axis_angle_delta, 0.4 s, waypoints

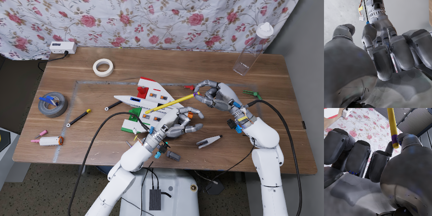R 487 -116 363, -11 99 7, -99 -12 11, 9, tips -33 -158 228, -32 -174 230, -13 -144 135, 8 -147 132, 28 -154 129. L 395 -131 335, -19 -97 15, 96 -22 -17, 23, tips -59 149 224, -58 180 224, -25 147 126, -5 154 128, 13 161 121. Camera 149 4 947, 43 0 -90, 2 -100 1

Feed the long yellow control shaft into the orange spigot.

right position: 0.4 -10.7 -6.3; rotation: 0.62 0.63 -0.47 27.7; gripper: 0.0; thumb: 0.0 0.0 0.0; index: 0.0 0.0 0.0; ring: 0.0 0.0 0.0
left position: 0.0 0.0 0.0; rotation: -0.09 -0.97 0.22 0.1; gripper: 2.6; thumb: 0.0 0.0 0.0; index: 0.0 -0.1 0.0
